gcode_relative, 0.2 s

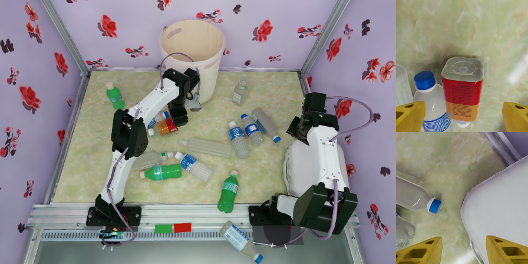R 260 -396 172, 34 -25 -91, -58 -81 1, 37. L 388 80 106, 9 13 -99, -93 -35 -13, 66. Camera -165 0 946, 49 -1 -87, -1 -100 1

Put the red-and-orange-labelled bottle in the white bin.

T1 G91 G1 X0.0 Y0.0 Z0.0 A0.0 B0.0 C0.0 S36.3
T2 G91 G1 X-0.3 Y0.0 Z-0.6 A0.1 B0.0 C0.2 S65.6
